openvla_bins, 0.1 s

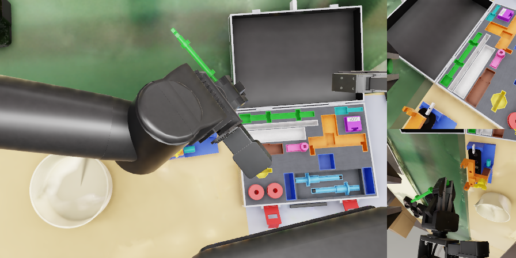R 233 -73 549, -85 -8 53, -53 21 -82, 28. L 71 -58 689, 30 -14 94, -74 58 32, 18. Camera 904, 0 -15 -99

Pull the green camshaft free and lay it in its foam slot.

120 123 127 133 125 127 64 128 129 126 131 128 136 0
